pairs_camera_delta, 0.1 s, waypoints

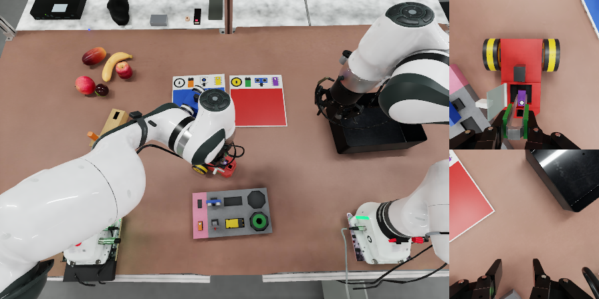R 323 -110 723, 2 35 94, 84 50 -20, 42. L -7 22 837, 4 38 93, 46 -83 32, 28. Camera 936, -2 -36 -93

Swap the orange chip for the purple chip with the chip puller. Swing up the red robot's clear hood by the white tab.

R: position x=+0 y=+0 z=+0 rotation rx=+0.3 ry=+0.3 rz=-0.3 | L: position x=-3 y=+0 z=-6 rotation rx=-0.2 ry=-0.8 rz=+0.9 grip=-10
